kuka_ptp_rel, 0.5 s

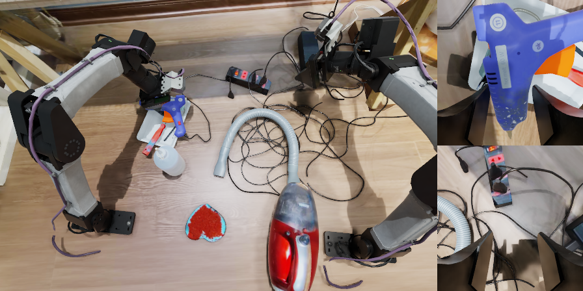R joints 11 117 97 -20 -39 -28, 507 -205 160, 46 73 -51, 85 -53 0, 57. L joints -14 124 105 -64 18 68, 416 272 68, 3 -32 -95, -99 -11 1, 53. Camera 58 -3 720, 31 7 -95, 9 -99 -4

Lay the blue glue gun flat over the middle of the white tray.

R: GRIP(57.8)
L: PTP_REL {A1 -0.03, A2 0.17, A3 -2.84, A4 3.04, A5 0.01, A6 -0.04}
L: GRIP(12.1)
